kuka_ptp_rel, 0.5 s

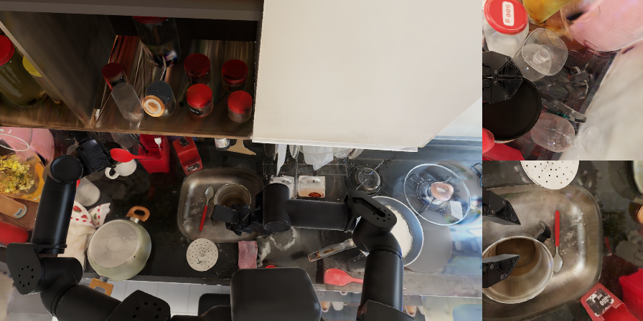R joints -73 -21 86 -111 -80 67 -27, 371 96 78, 30 37 -88, 95 -21 24, 45. L joints -54 68 -36 -77 122 50 72, 525 588 209, 34 42 -84, 64 -76 -12, 2. Camera 74 54 1197, 43 1 -90, 5 -100 1

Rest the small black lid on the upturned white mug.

R: GRIP(43.6)
L: PTP_REL {A1 -0.66, A2 -1.11, A3 -0.47, A4 0.80, A5 -0.70, A6 -0.05, A7 0.05}
L: GRIP(0.0)
